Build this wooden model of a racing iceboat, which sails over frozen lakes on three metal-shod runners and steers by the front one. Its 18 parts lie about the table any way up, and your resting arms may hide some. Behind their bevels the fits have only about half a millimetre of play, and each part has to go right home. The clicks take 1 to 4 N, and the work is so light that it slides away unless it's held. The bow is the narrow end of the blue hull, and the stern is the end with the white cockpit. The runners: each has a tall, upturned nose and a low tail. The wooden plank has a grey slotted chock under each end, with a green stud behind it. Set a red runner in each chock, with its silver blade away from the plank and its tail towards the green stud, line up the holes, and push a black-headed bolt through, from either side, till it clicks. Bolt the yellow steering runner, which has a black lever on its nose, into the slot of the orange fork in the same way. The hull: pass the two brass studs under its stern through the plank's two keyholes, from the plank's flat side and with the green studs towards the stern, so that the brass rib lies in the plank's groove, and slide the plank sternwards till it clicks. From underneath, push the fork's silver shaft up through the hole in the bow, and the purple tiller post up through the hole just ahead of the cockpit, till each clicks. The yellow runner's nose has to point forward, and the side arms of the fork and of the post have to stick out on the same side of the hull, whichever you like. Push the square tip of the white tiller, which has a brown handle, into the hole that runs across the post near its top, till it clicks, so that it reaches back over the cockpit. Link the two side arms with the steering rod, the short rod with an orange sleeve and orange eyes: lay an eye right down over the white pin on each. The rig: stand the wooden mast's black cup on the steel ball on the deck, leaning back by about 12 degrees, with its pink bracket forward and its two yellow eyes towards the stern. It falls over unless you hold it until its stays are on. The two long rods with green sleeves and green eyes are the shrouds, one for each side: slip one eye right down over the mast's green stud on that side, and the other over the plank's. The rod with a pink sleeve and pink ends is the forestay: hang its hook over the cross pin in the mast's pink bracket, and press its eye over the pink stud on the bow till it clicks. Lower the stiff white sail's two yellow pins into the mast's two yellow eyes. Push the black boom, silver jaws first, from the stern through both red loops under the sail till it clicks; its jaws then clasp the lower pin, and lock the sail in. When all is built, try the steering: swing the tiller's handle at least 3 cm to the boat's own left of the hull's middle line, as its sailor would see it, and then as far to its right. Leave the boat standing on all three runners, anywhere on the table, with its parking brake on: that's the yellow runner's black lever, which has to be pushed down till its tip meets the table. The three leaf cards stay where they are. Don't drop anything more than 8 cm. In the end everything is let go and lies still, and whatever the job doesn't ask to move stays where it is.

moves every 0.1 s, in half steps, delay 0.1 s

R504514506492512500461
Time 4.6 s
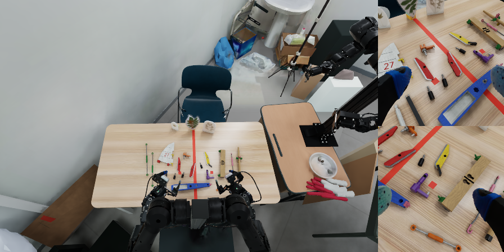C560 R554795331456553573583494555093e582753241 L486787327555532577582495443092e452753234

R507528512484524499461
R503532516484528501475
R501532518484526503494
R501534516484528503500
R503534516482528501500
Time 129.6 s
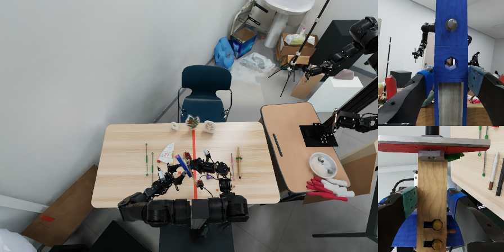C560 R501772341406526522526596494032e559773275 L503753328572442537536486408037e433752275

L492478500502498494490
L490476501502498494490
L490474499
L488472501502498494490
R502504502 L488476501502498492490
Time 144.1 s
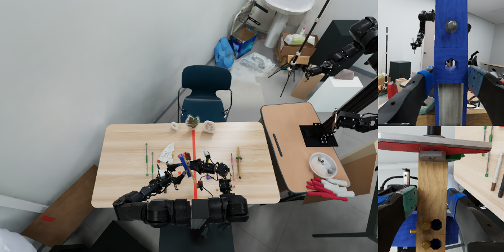C560 R501773340405521521521598497032e559773274 L503751328579451536535489407037e429747275

R506522502496504492490 L492478504504498492490
R508526502495504490490 L494482504502498492490
R508528502495504490490 L494486504502498494490
R508528502495504490490 L494486506502496494490
R508528502495504490490 L494486506502496494490
R508528502495504490490 L494486504502498494490
R508530502497502490490 L494488504502498494490
R508530502495502490490 L494488506502498494490
R508530502495504490490 L494488506502498494490
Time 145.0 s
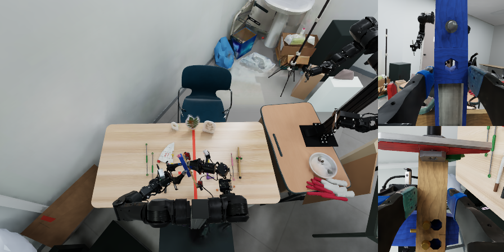C560 R501771340404520521520598497032e559773274 L503750328579450536535489407037e429746275

R508530500495504490490 L494488504502498494490
R510532501495504490490 L494488504502498494490
R510532501495504490490 L496488504502498494490
R508532500495504490490 L496490504502496494490
R510532501495504490490 L494490504502496494490
R510532501495504490490 L496488504500498494490
R510532501495504490490 L496488504500498494490
R506526500494502492490 L496492504
R506520500496502494490 L496494502500498496490
R504516498496502496490 L498496502
R502512498496500498490 L498498502500500498490
R500508498498500498490 L500502502
R500508498 L502504502500500502490
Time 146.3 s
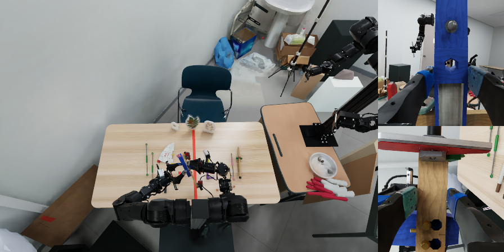C560 R501770340404519520518598498032e559773274 L503749328578448535535489407037e429746275

R500510498 L502504502
R500512498 L502506502
R500514498 L502508502
R500514498 L502508502
R502514498 L502508502
R502514498 L502508502
R502514498 L502508502
R502514498 L502508502
R502514498 L502506502
R502514498 L502506502
R500514498 L500506502
R500514498 L500506500
R500512498 L500506500
R500510498498500498523 L500506502
R500506498498498500523 L500506500
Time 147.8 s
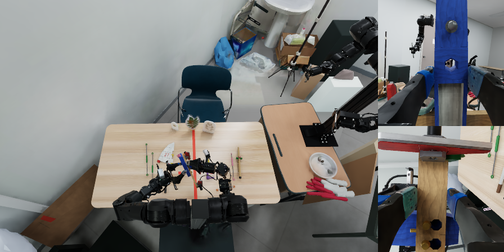C560 R501770340404519520519598499033e559773274 L503748328578448535534489407037e429746275

R528502493498500498519 L500512504502502506490
R558494493 L502530506505504514490
R568494496500508496500 L499534512505502516490
R552516503507514484500 L497536516505500520490
R540534506513516475500 L501540510507506522490
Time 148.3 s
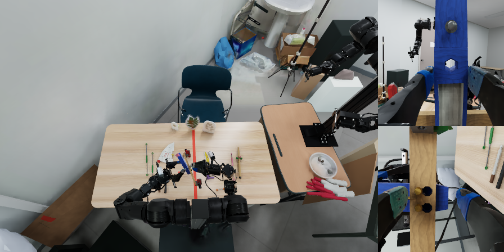C560 R510773335405525518525597499055e564773271 L501747331578446530534496406037e430747278

R534536508517516473500 L508548506507508526490
R532538508517518473500 L506550508507506524490
R532538508517518473500 L506548508507506524490
R530538506517518473500 L507550510507506524490
R530536508518516471500 L508548508507508524490
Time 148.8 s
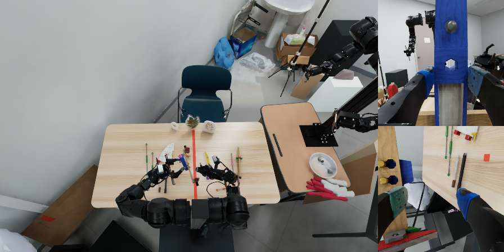C560 R518784335417545533551586509055e567771263 L502751333586452519527511404037e432748282

R528536505517516473500 L508550508507506526490e505496524
R528536505519516473500 L508550508507506526490e505494522
R528538503517514473500 L510552507507506526490
R526534503517514473518 L510550509505506524490
R528534505519516473518 L510552507505506524490
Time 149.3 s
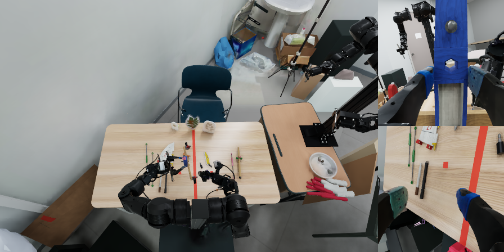C560 R525796335437561548574566514063e568768254 L503754336591460508519525405037e434749287

R526534503519514475510 L510552507507506526490
R526536503517514475500 L510550507507504526490
R526538503517516475500 L510548509507504524490
R526538501517516475500 L512550507507504524490
R526538501517516475500 L512552507507504524490
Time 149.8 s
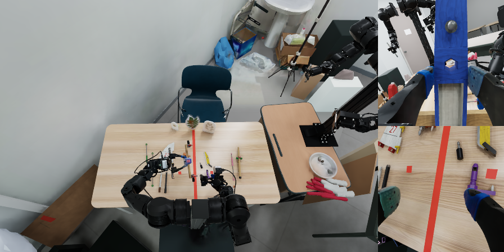C560 R532806334459566562590541515072e567765248 L506758337595470499511536407037e436749292

R528538501519516475500 L512550507507504524490
R528538501519516473500 L512550509507504526490
R528540501517514473500e496500498 L512550509509504526490
R526538501517514475500e498502504 L512550507509504524490
R526536501517512475500 L512548507507502524490
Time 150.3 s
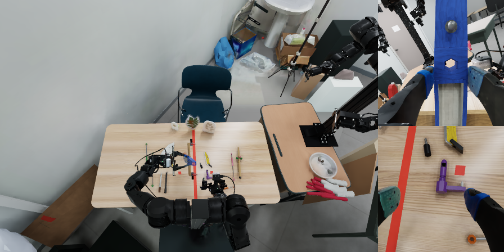C560 R539818333483565574598515509072e564764245 L510762339598481490500547412037e439748297

R518520505513510483500 L506544504503500520490
R506516506508508492500 L504542502501498518490
R503514510510506497500 L504544500499498518490
R504516506508504498500e507508514 L504544502501498518490
R504510506508504498500e511506515 L502542502501498516490
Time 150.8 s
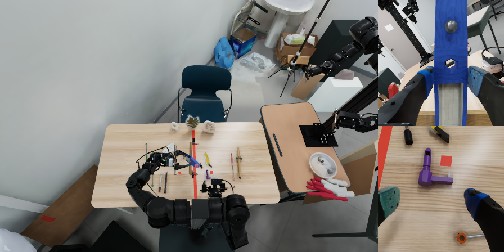C560 R541825331492562578600505506072e563765246 L512763340598486487496551414037e441748299

R504506508508504496500 L500540502499498516490
R503506510506504498500 L500540502497498516490
R503506510506504498500 L500540502497498516490
R503504510508504498500 L500540500499498516490
R502502508508504500500 L498540500499498516490
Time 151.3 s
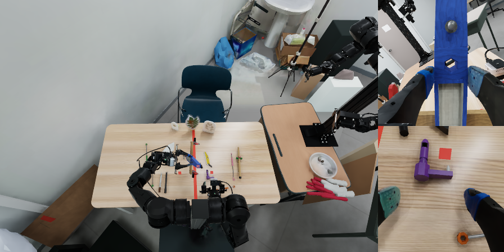C560 R541829331494562578600502506072e564766248 L513764340598488486494552415037e442748300

R501496510506504500500e507504510 L496540502497496514490
R501492512506504500500e508504508 L496538502497496514490e502510492
R503490514508502500500 L496538500497496514490
R505490512508504500500 L496536500495496512490
R505490510506504500500 L496538500495496512490
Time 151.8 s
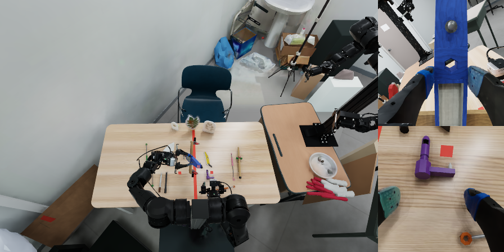C560 R541830331494561579600502506072e564767249 L513764340598489485493553416037e442749300

R503490510506504502500 L496538500495496512490
R503490512506504502500 L496538500495496512490
R505490510506504500500 L496538500495496514490
R505488512506504500500 L496538500495496514490
R503490512506504500500 L496540502497496514490
R503490510506504500500 L496538502497496514490
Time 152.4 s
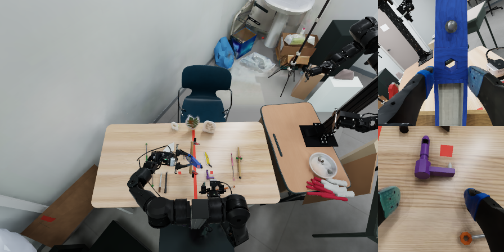C560 R541830331494561579600502506072e564767249 L513764340598489485493553416037e442749300

R503490512506504502500 L496538500497496512490
R503488512506504502500 L496538502495496512490
R503488512506504500500 L496538502495496512490
R505490510506504500500 L496538500495496514490
R505484516510504501500 L494544500495494516490
